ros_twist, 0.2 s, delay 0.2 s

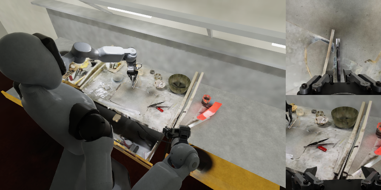R 298 -437 242, 73 33 -60, 41 -91 -1, 90. L 680 98 21, 13 6 -99, -49 87 -1, 21. Camera -191 -534 1009, 57 35 -74, 52 -85 0

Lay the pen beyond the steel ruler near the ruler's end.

right_twist: {linear: {x: 0.000, y: 0.000, z: 0.000}, angular: {x: 0.00, y: 0.00, z: 0.00}}
right_gripper: {position: 0.090}
left_twist: {linear: {x: -0.001, y: 0.001, z: -0.003}, angular: {x: 0.00, y: 0.00, z: 0.00}}
left_gripper: {position: 0.021}
